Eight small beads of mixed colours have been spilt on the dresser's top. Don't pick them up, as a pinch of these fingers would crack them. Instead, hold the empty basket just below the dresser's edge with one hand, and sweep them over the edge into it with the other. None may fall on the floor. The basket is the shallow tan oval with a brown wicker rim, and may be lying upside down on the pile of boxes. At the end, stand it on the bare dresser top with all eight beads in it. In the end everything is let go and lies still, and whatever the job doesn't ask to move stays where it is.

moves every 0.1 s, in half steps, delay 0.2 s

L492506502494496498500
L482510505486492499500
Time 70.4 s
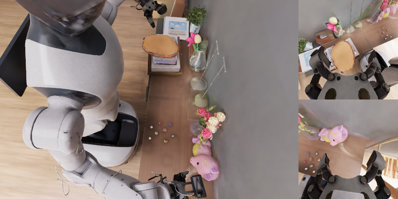C563 R546686240577562511515499401121e429675259 L518647444571559461453499412121e409648439

L466518508474486495493e446484459
L457526512466482494493e431476446
L441542517458476498489
L437542517452474495493
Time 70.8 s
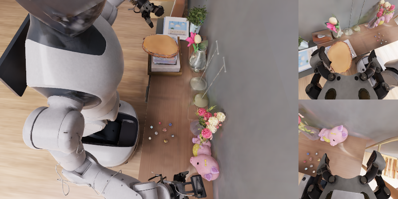C563 R546686240577562511515499401121e429675259 L513649445575551459459488410117e404648434

L435542517450472493490e446476423
L435544517450472495493e450468433
L433550516450474497489
L439548517450474495492
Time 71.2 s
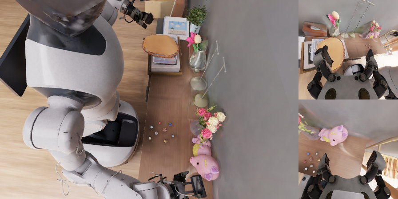C563 R546686240577562511515499401121e429675259 L499658449586530459475455414103e393645417

L445550517450472495488
L447554515450472493492
L452560511450474493491
L458566510450474495494
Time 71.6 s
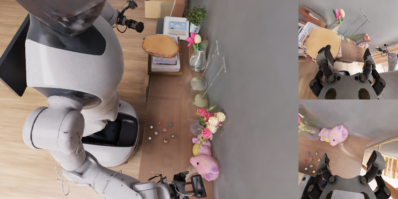C563 R546686240577562511515499401121e429675259 L488667452595511469487427433089e389643406

L468570508450474495493e516524461
L476576505450474493500e522532463
L488582503449472491494
L494590500450474493500
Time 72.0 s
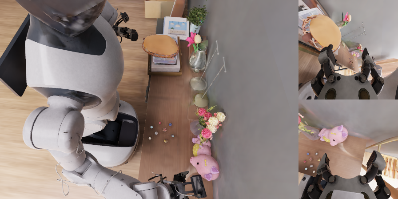C563 R546686240577562511515499401121e429675259 L481681455599498486493408461081e391646400

L500582500456476492495
L502574500460478492500
L502554500470484494500
L502540498480490497500
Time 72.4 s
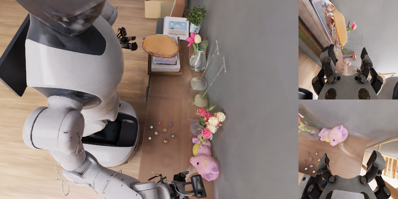C563 R546686240577562511515499401121e429675259 L480697456599491506492401491075e396651396

L500518500490496499500
L500506500
hold
hold
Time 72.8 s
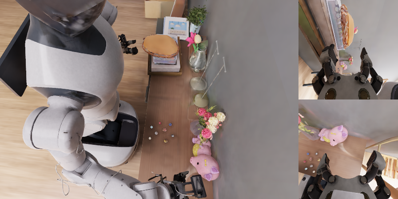C563 R546686240577562511515499401121e429675259 L480702456599491511491400500075e398654395

hold
L518500501
L534498502
L548494501
L552492503
L546492504
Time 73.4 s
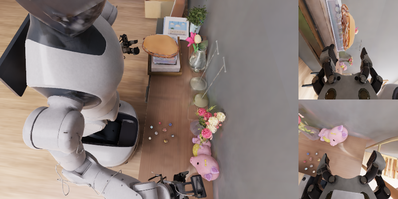C563 R546686240577562511515499401121e429675259 L484702456599491511491400500075e400655395

L540494504
L536496504
L534494502
L520496501502500500460
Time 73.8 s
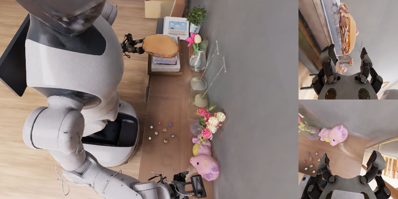C563 R546686240577562511515499401121e429675259 L494701457599491511491400500075e402657396

L506498500502500500460
L500500502500500500460
L500500502500500500460
L500500500500500500469
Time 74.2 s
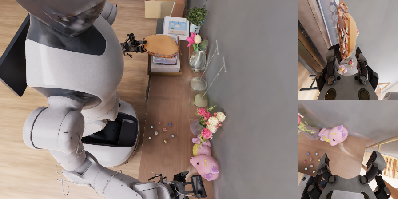C563 R546686240577562511515499401121e429675259 L496701457599491511491400500037e403658396

L500502498500500500472
L500502498500500500472
L500502500500500500472
L502486500500500496490
L502470500500500494490
L504454500501500490473
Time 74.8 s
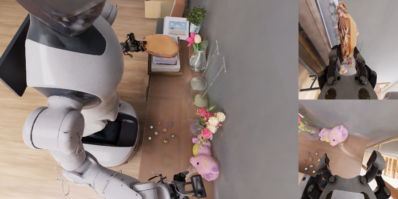C563 R546686240577562511515499401121e429675259 L496700457599490511490401499029e403658396

L502448500501500490476
L506442500501500490479e482486501
L508438502501500488481e482484505
L514430501501502488484
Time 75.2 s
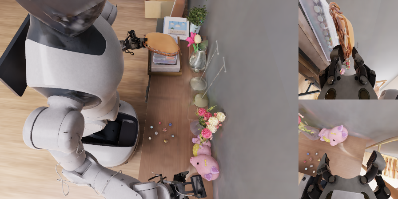C563 R546686240577562511515499401121e429675259 L498689457598482511482402499018e402657395

L518424501503504488486
L518416501503506488488
L518412505501506490491
L510410503502508492493e471472526
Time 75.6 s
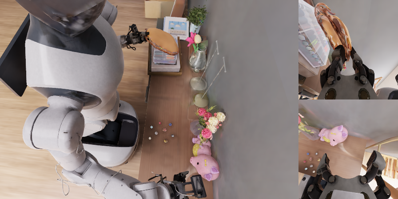C563 R546686240577562511515499401121e429675259 L501677457596475509475403499010e399654396

L502408502504510494493e466464532
L496432498502510498493
L492450498502506498493
L494474500
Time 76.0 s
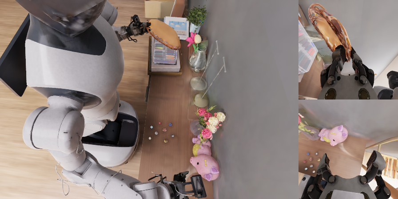C563 R546686240577562511515499401121e429675259 L503660457596471503471404501008e395650400

L498488500
L500492500
L498492500
L498494502
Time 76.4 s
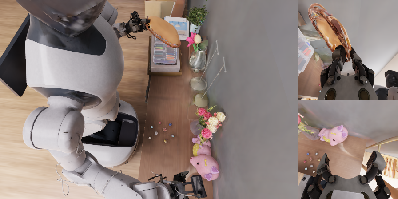C563 R546686240577562511515499401121e429675259 L502656457596471501471404501008e393648401

L498494502
L500496500
hold
hold
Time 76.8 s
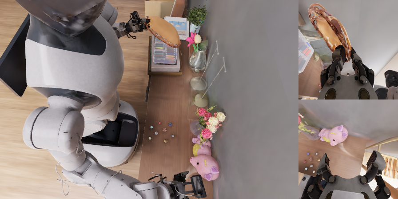C563 R546686240577562511515499401121e429675259 L502655457595470501470405501008e392647401

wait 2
L498502492494506502493
L495504482486512505493
L492512464474524509493
L489516452467532514493
L487520445461536516493
L485520441457540518493
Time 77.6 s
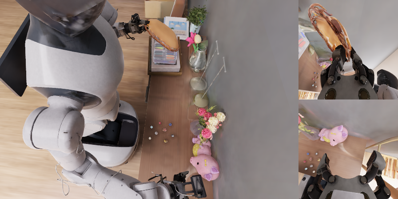C563 R546686240577562511515499401121e429675259 L501657452596474493476405518008e390644403

L483524441455538520493
L483526445453534523493
L483528451449530525493
L484530455447526527493
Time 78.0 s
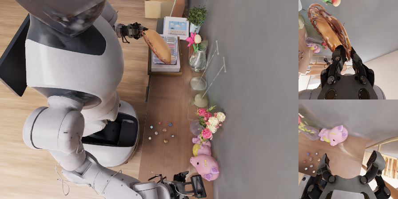C563 R546686240577562511515499401121e429675259 L498660440594481473498415552008e386637410

L484538461448520531493
L484542465450516533493
L486554471452510539493
L489562475454506544493e493472520
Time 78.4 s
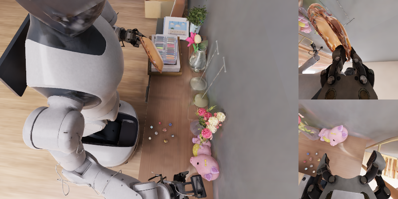C563 R546686240577562511515499401121e429675259 L495667431592488463524443579008e384632415

L489574475459502550493e495474516
L487584473463502552493
L483590473469502554493
L483594473473502558493
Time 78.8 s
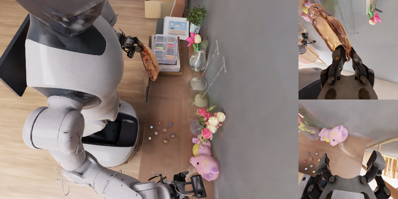C563 R546686240577562511515499401121e429675259 L493681427592507461539482590008e383627418

L472592471477504557493
L466588470477506557493
L451582477477504559493e513468563
L441576479477502557493e520458581
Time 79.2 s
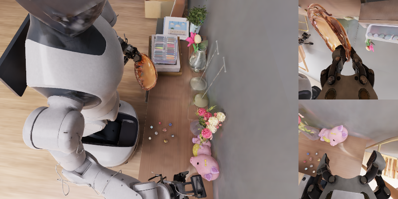C563 R546686240577562511515499401121e429675259 L487701421582537456540518590008e384625422

L419576482477502561493
L411570491477498561493
L408566495477492559493
L408564495477490557493
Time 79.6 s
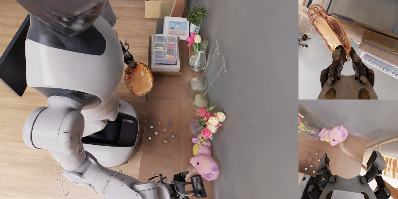C563 R546686240577562511515499401121e429675259 L474717418561560448525548584008e387619435

L415556488479490553493e533490548
L427548484480490547493
L445534481484494535493
L463524486489496523493
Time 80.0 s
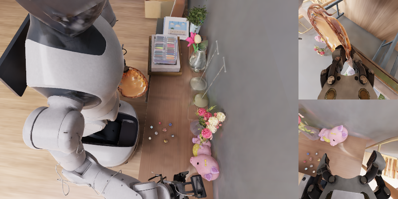C563 R546686240577562511515499401121e429675259 L455730417536572440491566574008e393616445

L484512493495498510493e500514494
L494506496e493510490
hold
hold
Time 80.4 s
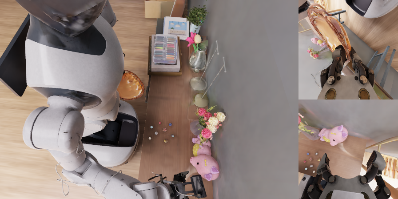C563 R546686240577562511515499401121e429675259 L450733415530572438482568571008e395617447

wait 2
L500516500498504500493
L500534504500508500493
L502566508500514500493
L504588508498518500493
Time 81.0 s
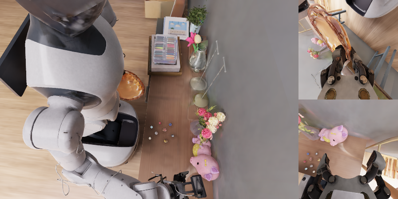C563 R546686240577562511515499401121e429675259 L451736416529572437484569571008e396621446

R492502508498494504500 L509602512500520500493
R487506517494486508500 L511604511500522500493
R476510531489474517500 L520584503500516500493
R464514544485466523500e490472430 L528562493500510498493
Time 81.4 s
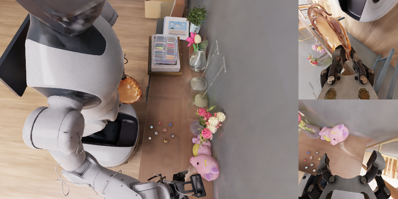C563 R545687241576564513518498402121e429674257 L450754418520572433494569572008e405636447

R459512550481460527500e493458410 L541538474498506498493
R451520551478454531500 L552524463498504500493
R453518553478452531500 L575510442
R455516556480454529500e532446420 L588504429
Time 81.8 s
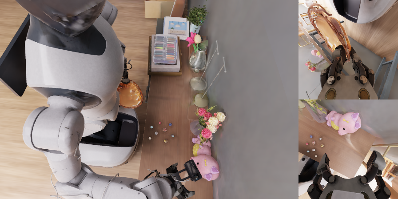C563 R537690251558578524544495410121e429669245 L456765415515572432499569572008e414648444

R457520558480454529500e537428408 L587496409
R453532555476452531500 L577494400
R457544556478452531500 L552488385498506498493
R459552562478454531500e590430455 L538484378498508498493
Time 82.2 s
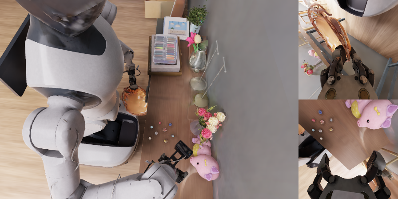C563 R526696266525593527576498435121e438657230 L474766398514572432499569573008e419655439

R465568564477456527500e597450483 L521484373498508500493
R473578565479458525500 L515482369498508498493
R482588569485464523500 L511480371498508498493
R488590573489468521500 L509480375496506500493
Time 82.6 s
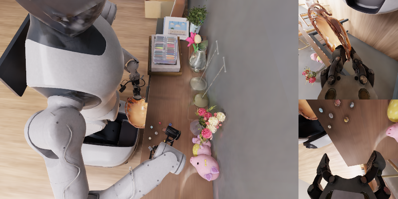C563 R518710280497599517592509461121e455649226 L480764374511573432503568573008e420660431

R488586567489474519500e571522562 L508486391496506498493
R489578561491476515500 L505490408498506498493
R494556546495482510500 L504494432
R494540534496488508500 L503494444
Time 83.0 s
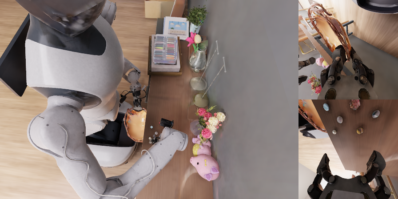C563 R516726291483598508596518477121e468651235 L481762355509572431506569572008e420664424

R499518516496494504500e529490514 L500498470
R500504506e520484499 L499498488
R508498496
R504500496
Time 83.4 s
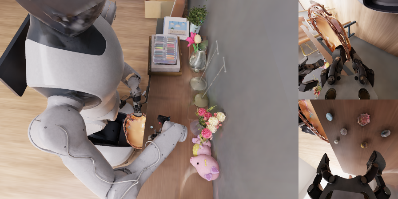C563 R514733298477597504596523484121e474654242 L481761346508571431507569572008e421666420

hold
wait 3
R496516500
R494532502
R490536505
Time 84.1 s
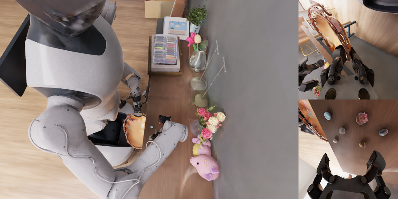C563 R515734297478598503596522483121e475653242 L481761346508572431507569572008e421666420

R490532505e514488499
R486520507e518478493
R486508499
R468502506
